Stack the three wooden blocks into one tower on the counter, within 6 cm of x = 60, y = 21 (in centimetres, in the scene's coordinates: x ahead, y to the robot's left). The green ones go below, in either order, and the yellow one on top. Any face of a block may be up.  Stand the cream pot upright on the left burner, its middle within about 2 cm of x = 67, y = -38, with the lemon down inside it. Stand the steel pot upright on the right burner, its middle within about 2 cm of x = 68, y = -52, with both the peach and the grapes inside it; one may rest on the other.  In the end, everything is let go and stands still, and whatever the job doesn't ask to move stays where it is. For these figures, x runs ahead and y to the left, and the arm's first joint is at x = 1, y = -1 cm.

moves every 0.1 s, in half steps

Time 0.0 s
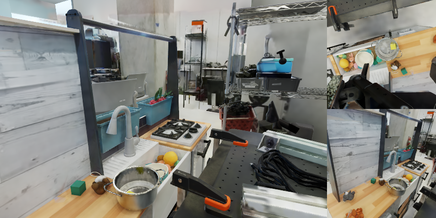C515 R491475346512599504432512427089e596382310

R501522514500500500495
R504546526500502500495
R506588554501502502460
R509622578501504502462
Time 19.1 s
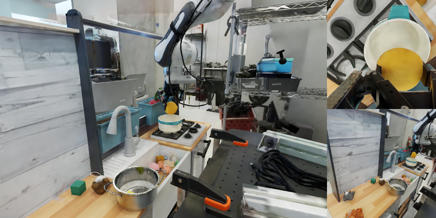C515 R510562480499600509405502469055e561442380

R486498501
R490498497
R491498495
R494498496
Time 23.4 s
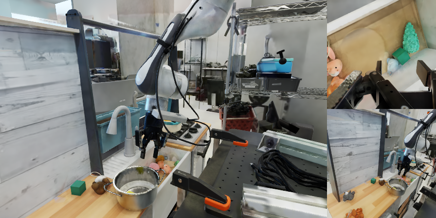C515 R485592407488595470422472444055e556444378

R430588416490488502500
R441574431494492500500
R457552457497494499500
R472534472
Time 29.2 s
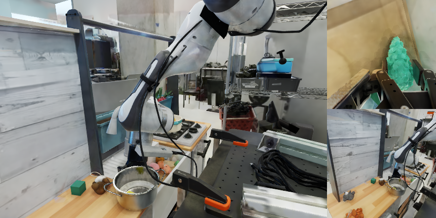C515 R472615391487593467425469442039e547465374

R547344505515508494490
R558316505522512491490
R576300502533516485490
R594296498538520481490
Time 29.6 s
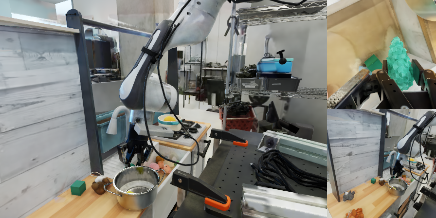C515 R474594396486597479421476444039e548444371

R603314490539520478490
R605330483537520479490
R588376457531518481490
R569414434528516483490
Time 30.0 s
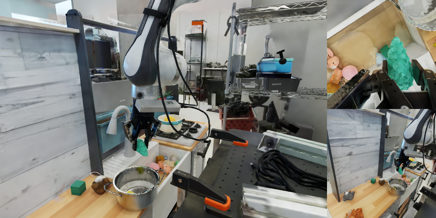C515 R481573396493600498414493449039e545421355

R543460397526514483490
R522490371528514483490
R511504373525512486490
R507506388520510490490
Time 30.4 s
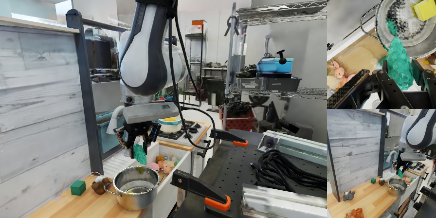C515 R481571377500599511411505455039e538416336

R512504427512506493490
R520504464509504494490
R525502492505504496490
R527502504503504497490
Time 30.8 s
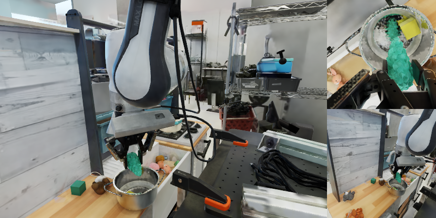C515 R479572369501599515410508457039e535416326

R526500505
R525500503
R524500501
R523500499
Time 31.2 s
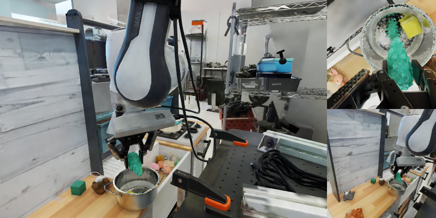C515 R480572369502599515409508458039e535416326

R523498499
R520498501
R514496499
R507494497
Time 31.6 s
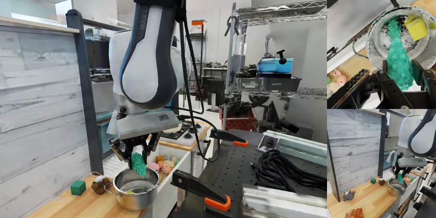C515 R482573370503599516410509458039e535416326

R503492497
R499492498
R499492498
R499494498
